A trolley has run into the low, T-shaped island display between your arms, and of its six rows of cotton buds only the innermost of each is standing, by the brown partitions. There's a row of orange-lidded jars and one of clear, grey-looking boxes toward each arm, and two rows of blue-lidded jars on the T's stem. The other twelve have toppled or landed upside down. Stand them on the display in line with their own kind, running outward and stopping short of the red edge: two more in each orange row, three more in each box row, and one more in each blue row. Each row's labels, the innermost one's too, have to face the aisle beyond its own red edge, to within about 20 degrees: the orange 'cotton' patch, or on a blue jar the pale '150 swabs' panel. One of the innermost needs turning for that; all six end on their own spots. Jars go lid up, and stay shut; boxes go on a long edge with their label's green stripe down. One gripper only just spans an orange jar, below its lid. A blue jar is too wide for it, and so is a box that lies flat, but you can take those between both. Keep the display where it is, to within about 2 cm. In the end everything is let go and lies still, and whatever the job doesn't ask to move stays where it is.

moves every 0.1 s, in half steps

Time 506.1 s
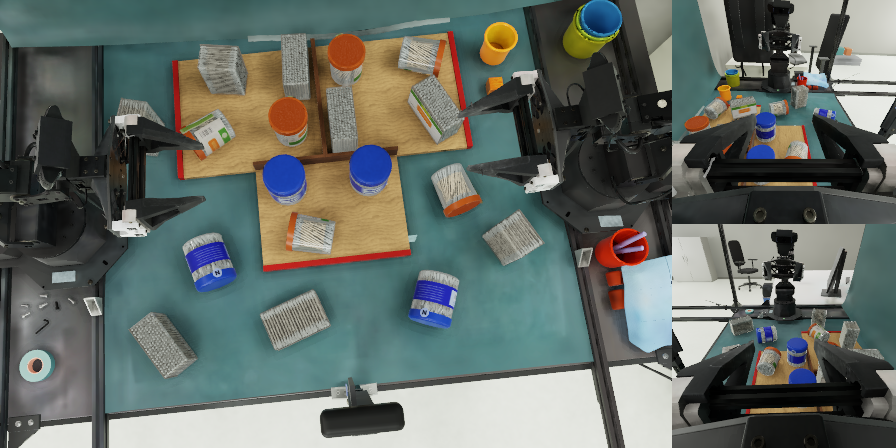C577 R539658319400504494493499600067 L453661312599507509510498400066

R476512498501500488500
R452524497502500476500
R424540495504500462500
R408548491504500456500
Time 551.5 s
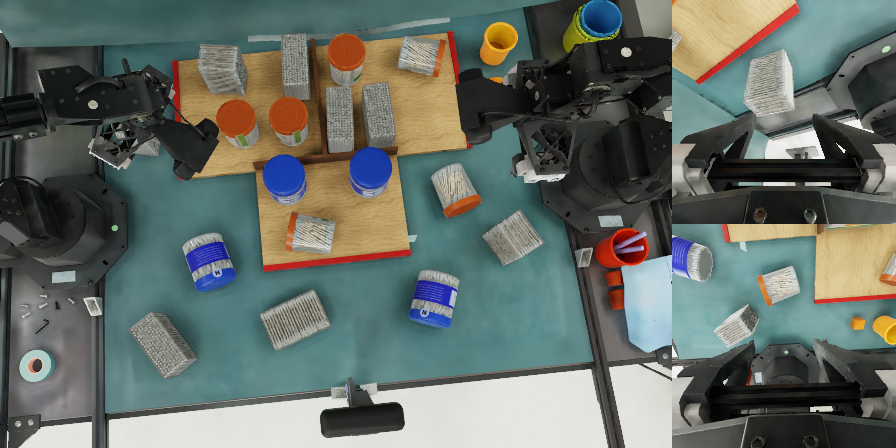C577 R556675323491600503496496600066 L413697343462591519457501410066

L442500494495408473500
L438504494497408474500
L440506496501408474500
L440508496503408474500
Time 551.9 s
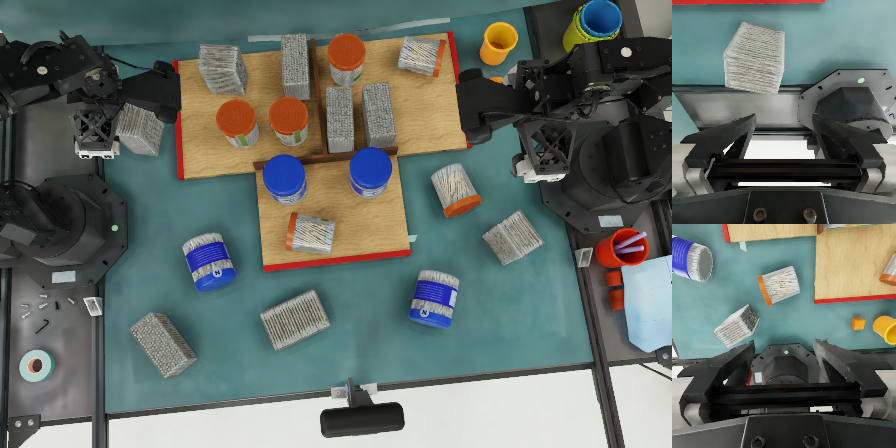C577 R556675323491600503496496600066 L399698342471596498515502401066

L442508498509410475500
L444508498510408477500
L444508500514408479500
L446510501516408479500
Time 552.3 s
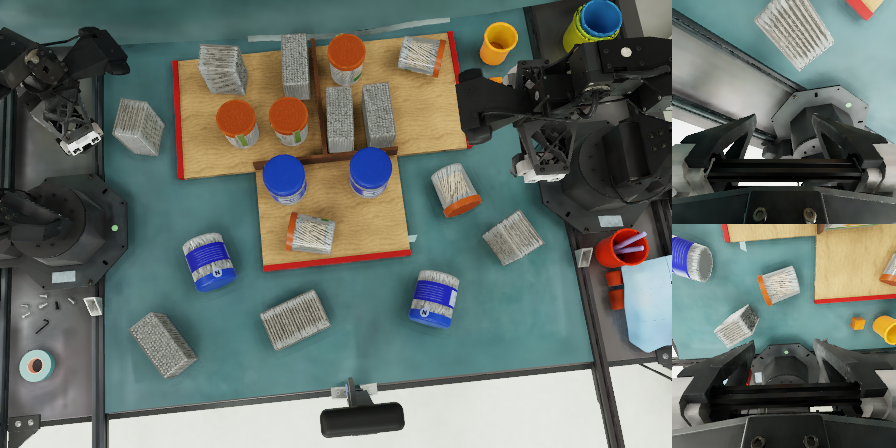C577 R556675323491600503496496600066 L387700340487599492567503426066

L447510503520410484500
L449508503521412486500
L459506504521422490500
L467506505519430492500
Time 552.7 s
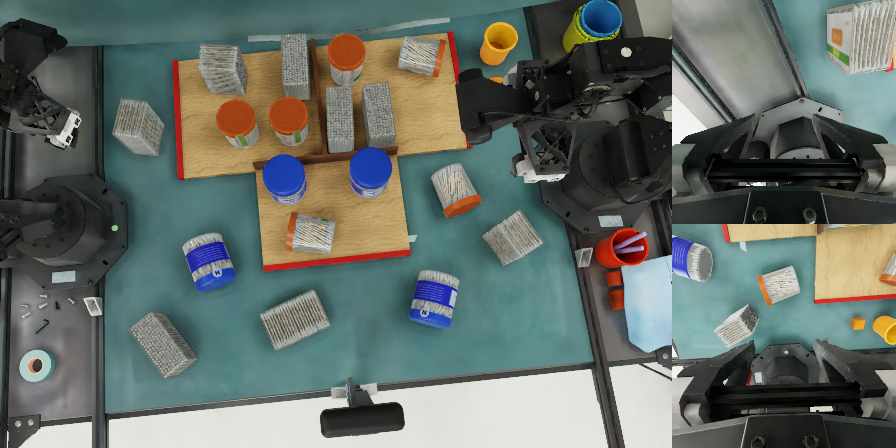C577 R556675323491600503496496600066 L377701338496600500596503471066

L479504506515448495500
L489502507512462497500
L497500508508480499500
L499498508504492498500
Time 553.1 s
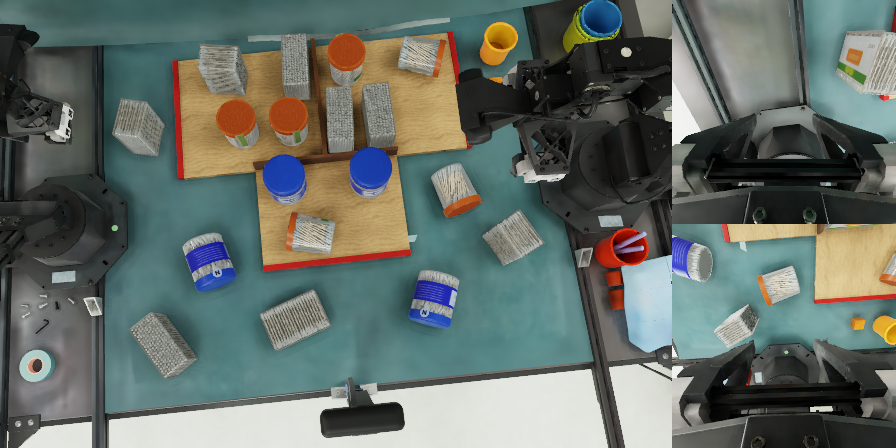C577 R556675323491600503496496600066 L375702337497600505600503492066

L499498506
L501498506
L501498506
L501498506
L501498506
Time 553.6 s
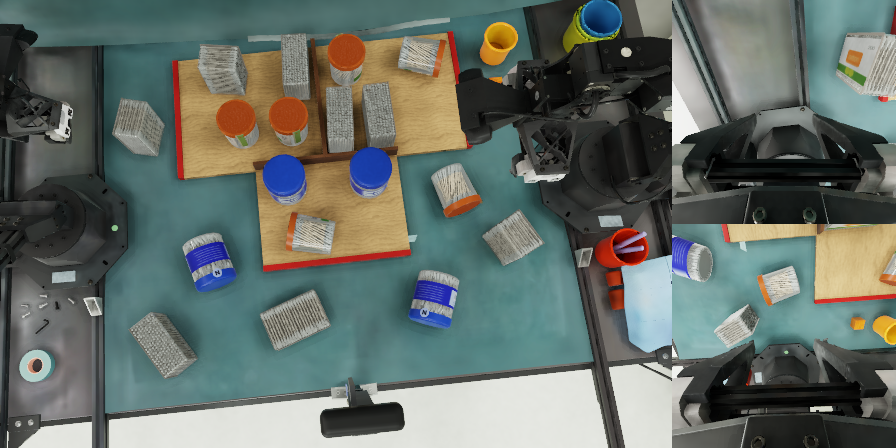C577 R556675323491600503496496600066 L375702337497600505600503493066

L502500504
L500498504
L500498504
L502498504
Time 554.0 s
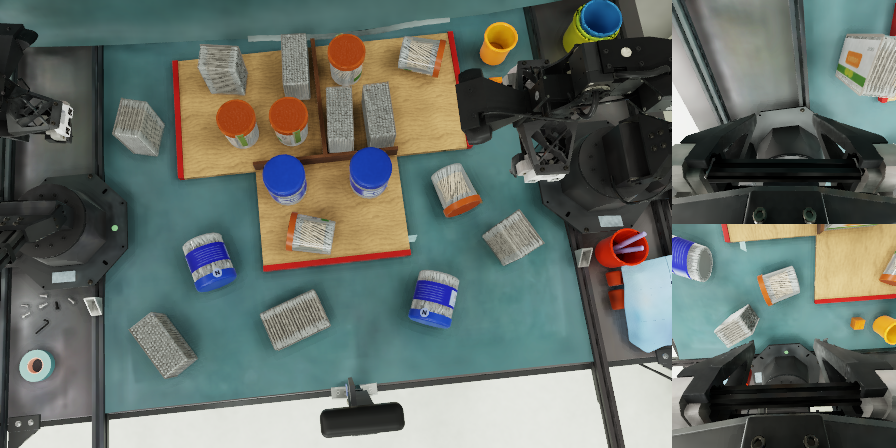C577 R556675323491600503496496600066 L375702338498600505600503494066

hold
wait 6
L522500506498498500500
L543500512494494499500
L586500523492494499500
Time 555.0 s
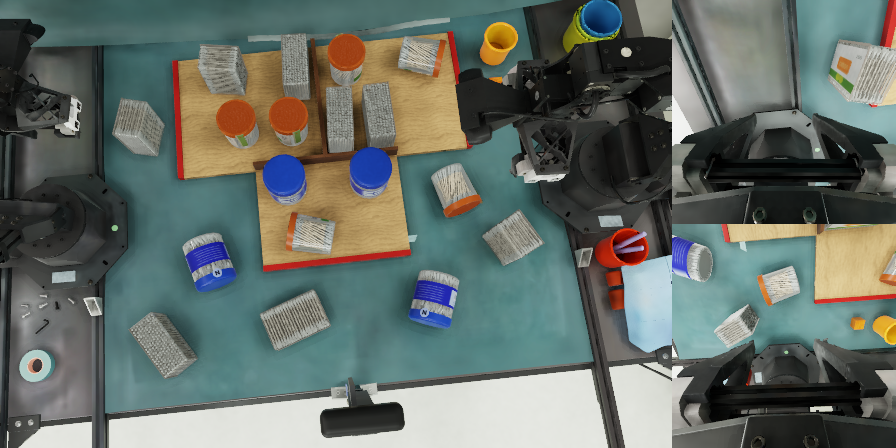C577 R556675323491600503496496600066 L380702340498600504600502498066

L613500531490492499500
L633500537490494499500
L637502540490492499500
L635502539490492499500
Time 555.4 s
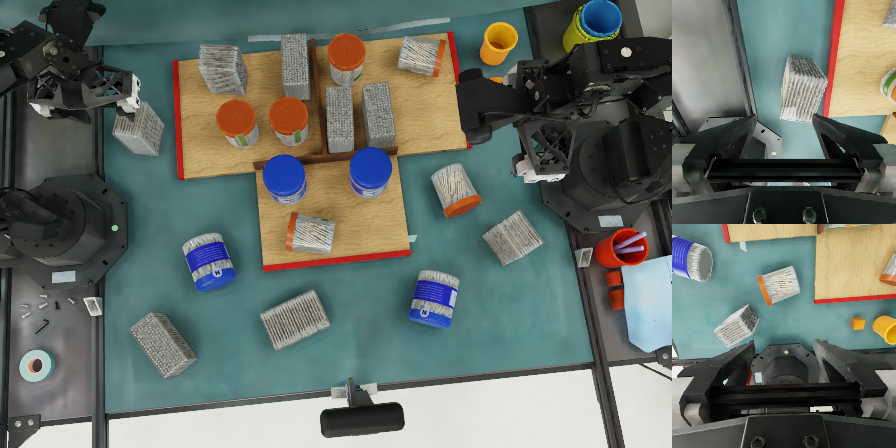C577 R556675323491600503496496600066 L403702346498600497600503504066

L633500539492490497500
L633500537492490497500
L635498539492490497500
L641496540492490497500
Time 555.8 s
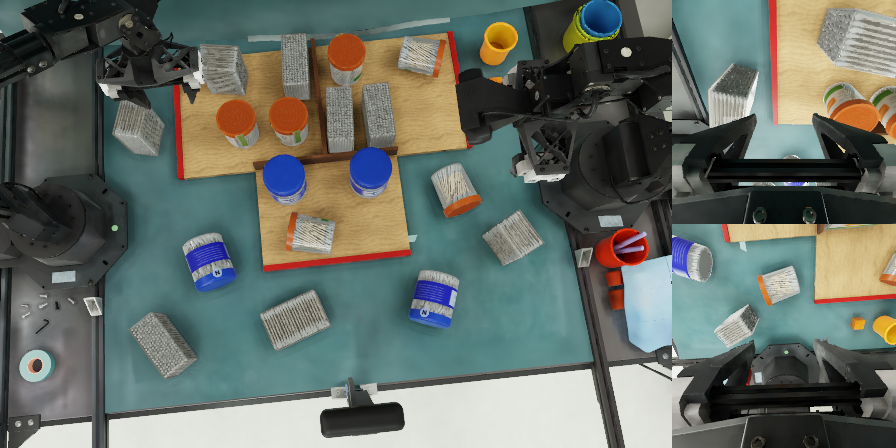C577 R556675323491600503496496600066 L427703354499600492599502511066

L643494540490490497500
L643494540490490497500
L641492538490490497500
L625490534492488497500
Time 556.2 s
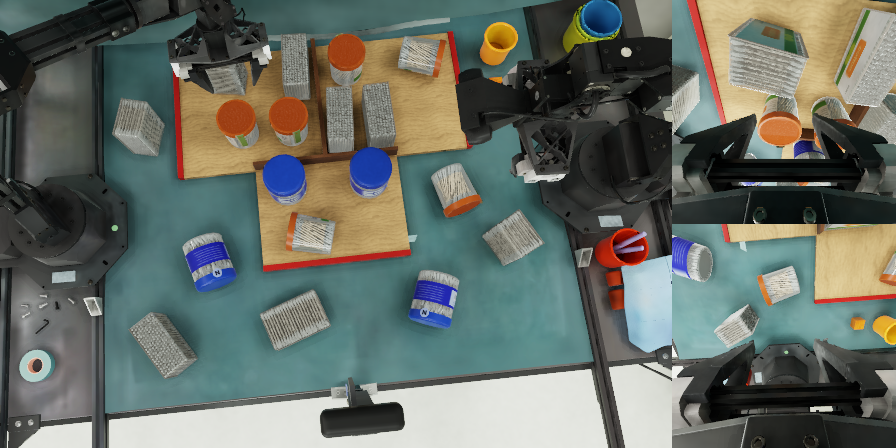C577 R556675323491600503496496600066 L453705361500599485598503518066

L610488529492490497500
L582486522494492497500
L563482516496494498500
L531480507
